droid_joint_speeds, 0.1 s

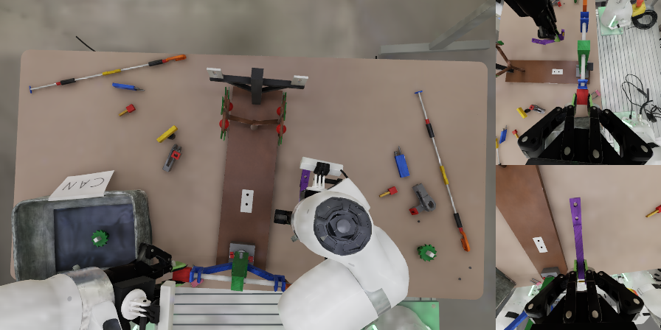R joints 10 -10 28 -134 10 120 43, 350 -111 108, -11 0 -99, -14 -99 1, 16. L joints -47 -47 16 -155 -17 123 71, 265 142 220, -7 -50 -87, -99 12 1, 26. Camera 455 -8 852, 2 2 -100, -1 -100 -2

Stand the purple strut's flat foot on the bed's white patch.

[0.12, 0.33, 0.10, 0.36, 0.21, -0.38, 0.05, 1.00, 0.00, 0.00, 0.00, 0.00, 0.00, 0.00, 0.00, 0.99]
